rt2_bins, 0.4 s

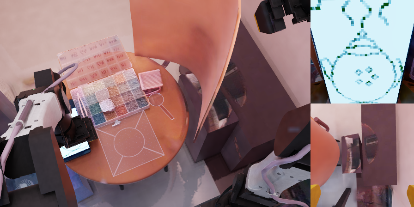R 274 -353 301, 45 1 -89, -3 -100 -3, 94. L 300 148 14, 0 1 -100, 1 -100 -1, 75. Camera -24 55 785, 41 -17 -90, -39 -92 0

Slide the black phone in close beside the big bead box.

0 128 128 128 128 128 128 0 127 126 123 128 128 128 98
